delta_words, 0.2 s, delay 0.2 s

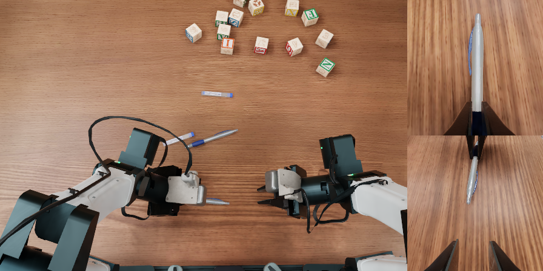R 132 850 145, -83 55 -1, 0 2 100, 26. L -29 883 146, 63 77 -6, -8 -2 -100, 10. Camera 898, 0 95 32, 100 0 0

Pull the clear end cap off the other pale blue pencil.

R right 0 tipaway 0 open 1 L right 1 up 1 away 1 tipaway 0 close 2
